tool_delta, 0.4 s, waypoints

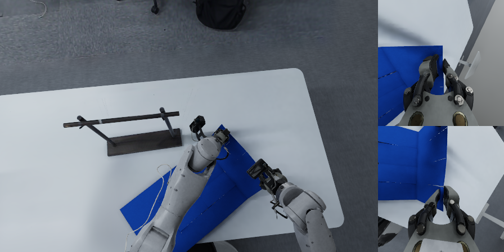R 277 989 161, -27 76 59, 72 -24 65, 8. L 151 1011 322, 45 70 55, 56 -70 44, 8. Camera 1147, 0 94 33, 100 0 0

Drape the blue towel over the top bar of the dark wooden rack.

R526544482496503495492 L512542488487507491492
